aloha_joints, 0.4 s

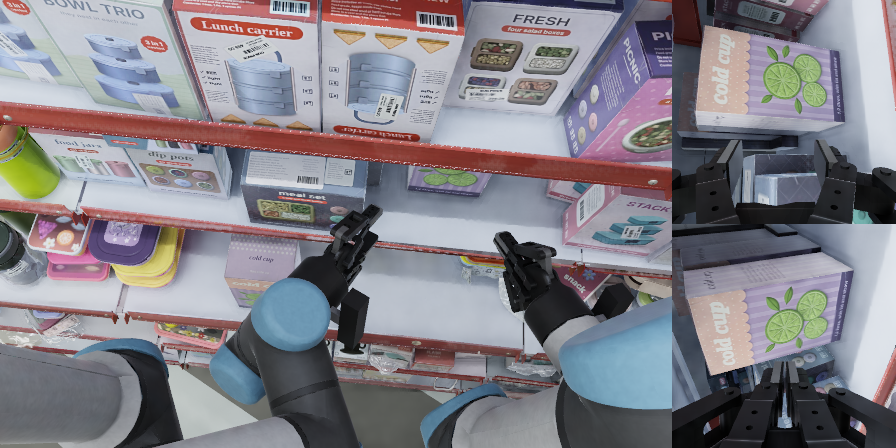R joints -240 -86 142 24 21 -159, 400 -190 492, 84 42 -35, -38 1 -92, 3. L joints -245 -100 142 -22 57 -111, 404 5 487, 83 -48 -29, -33 0 -94, 50. Camera 78 31 1291, 38 3 -93, 11 -99 2
[-4.269, -1.749, 2.479, -0.376, 0.997, -1.933, 0.58, -4.184, -1.495, 2.477, 0.415, 0.362, -2.780, 0.04]

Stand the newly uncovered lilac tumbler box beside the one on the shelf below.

[-4.121, -1.557, 2.306, -0.465, 1.131, -1.852, 0.58, -4.006, -1.506, 2.320, -0.027, 0.396, -2.201, 0.00]
